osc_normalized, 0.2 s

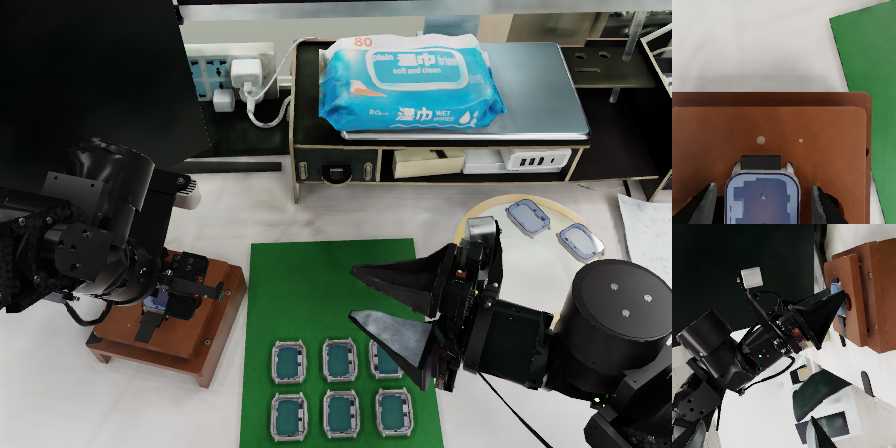R 304 -15 186, 43 90 -11, -23 -1 -97, 48. L 392 185 76, 40 -11 -91, -31 -95 -2, 48. Camera 72 19 604, 59 -3 -80, -5 -100 0

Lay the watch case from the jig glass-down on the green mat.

[0.000, 0.000, 0.000, 0.000, 0.000, 0.000, -0.10, 0.002, -0.001, 0.001, 0.000, 0.000, 0.000, 0.37]
